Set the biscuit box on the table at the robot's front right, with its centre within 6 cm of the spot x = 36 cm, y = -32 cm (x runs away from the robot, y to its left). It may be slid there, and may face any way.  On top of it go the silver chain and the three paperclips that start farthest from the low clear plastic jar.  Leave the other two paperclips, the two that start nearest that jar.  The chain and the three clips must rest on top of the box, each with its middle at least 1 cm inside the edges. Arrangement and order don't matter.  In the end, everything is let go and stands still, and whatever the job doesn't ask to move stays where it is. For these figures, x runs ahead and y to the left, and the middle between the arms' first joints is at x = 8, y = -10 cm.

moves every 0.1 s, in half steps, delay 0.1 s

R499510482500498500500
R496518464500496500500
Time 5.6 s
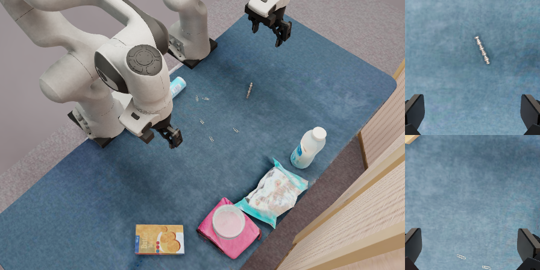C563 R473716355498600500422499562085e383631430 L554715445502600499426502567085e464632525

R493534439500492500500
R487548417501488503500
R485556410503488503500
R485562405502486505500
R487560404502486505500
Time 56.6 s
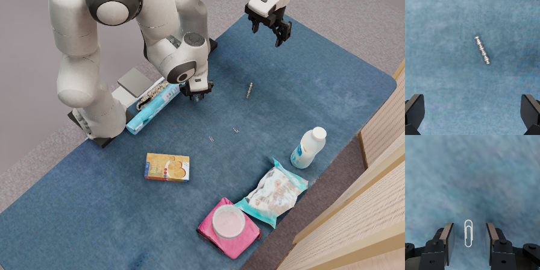C563 R495792439500600500401500483029e448632413 L554715445502600499426502567085e464632525

R500500500500500500471
R500500500500500500472
R502496501500500500485e497498497
R500486500500500500493
R498474499500500500493
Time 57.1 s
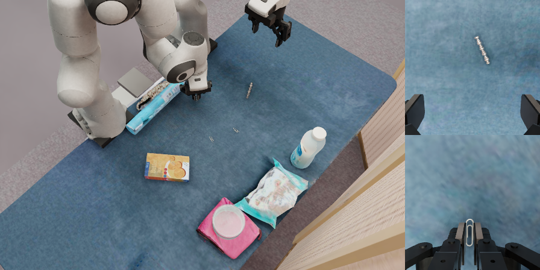C563 R495791439500600500401500483007e446631413 L554715445502600499426502567085e464632525

R491438479502500501493
R487402453
R485408446
R482428443493496497493
R475456455491498496493
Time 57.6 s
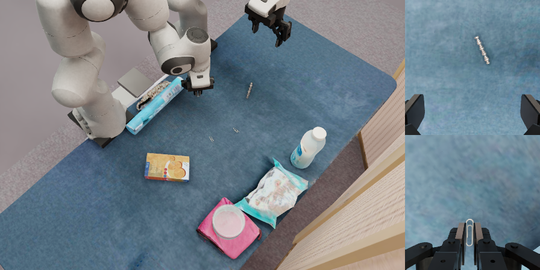C563 R497781438500600503401500484007e438628412 L554715445502600499426502567085e464632525

R472480469494498500493
R472490478
R476494479
R484492481
R492490484
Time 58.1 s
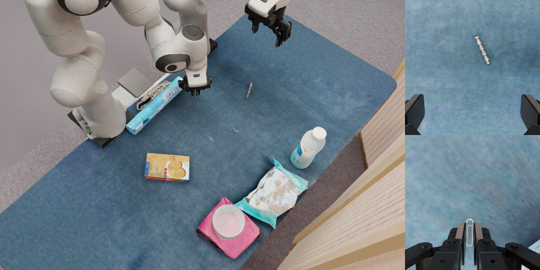C563 R494780436500600501401500484007e431626413 L554715445502600499426502567085e464632525

R497490490
R500494496
hold
hold
R500504504
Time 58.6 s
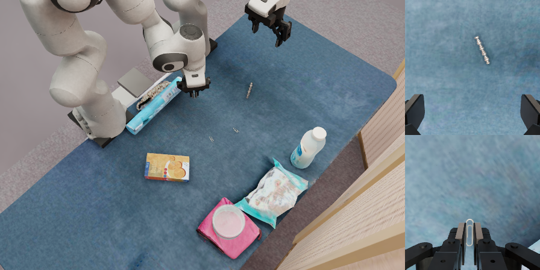C563 R493778434500600500401500483007e428625414 L554715445502600499426502567085e464632525

R500504504
R500504504
R500504504
R500504504
R500504504
R500504504
R500504504
R497502481
R495500459
R489496431
R489492407
R488486393
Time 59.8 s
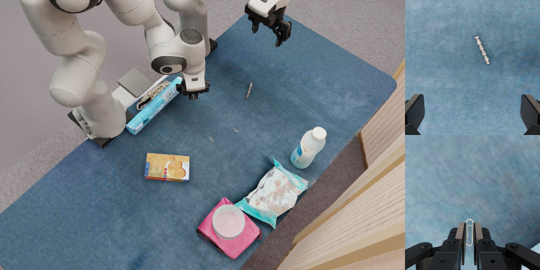C563 R492779428498600501401499483007e428625413 L554715445502600499426502567085e464632525

R496480388
R502476389
R508474391
R506478416
R499478418
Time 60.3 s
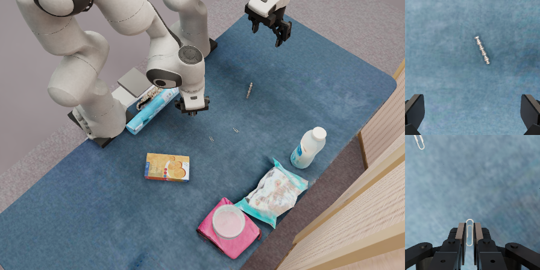C563 R492778409499600501401499483007e425624410 L554715445502600499426502567085e464632525

R496480414
R495478403
R495480418
R487480415
R482478413
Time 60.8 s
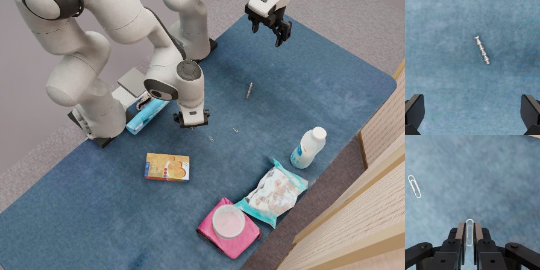C563 R491777396500600502401500484007e424624407 L554715445502600499426502567085e464632525

R477476404
R479478420
R473478420
R466478419
R457478409
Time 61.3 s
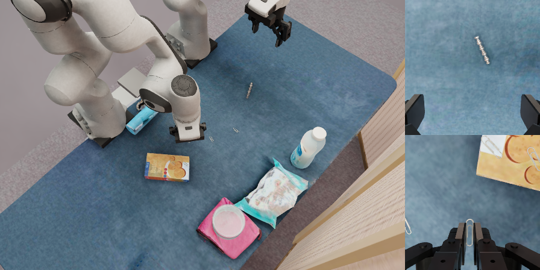C563 R488775382500600502401500484007e422624405 L554715445502600499426502567085e464632525

R463480427
R467482422
R473484418
R476486410
R483486421
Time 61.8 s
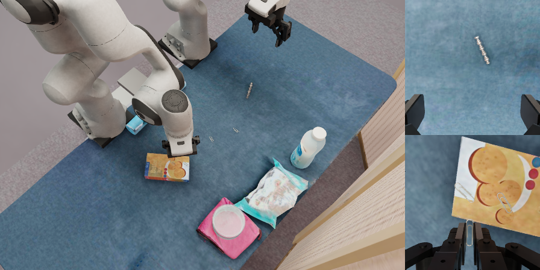C563 R483774368500600502401501484007e420624403 L554715445502600499426502567085e464632525

R489504437
R496522453
R498534462
R501540466
R501540466
